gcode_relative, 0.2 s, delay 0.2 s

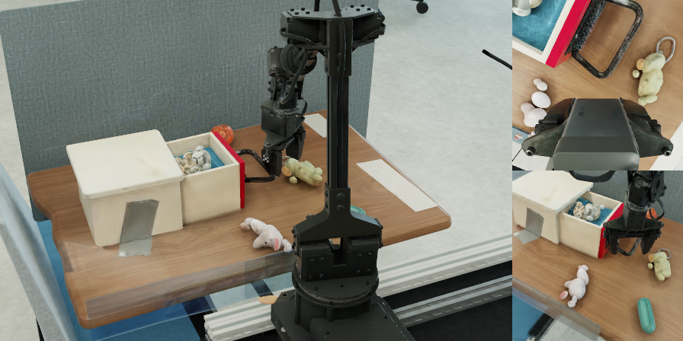R 310 -59 87, 8 -2 -100, 57 -82 6, 50. Camera -651 341 725, 79 -29 -53, -34 -94 1

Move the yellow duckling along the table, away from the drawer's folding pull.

G91 G1 X5.9 Y-8.5 Z-4.2 A0.3 B0.7 C0.0 S50.9
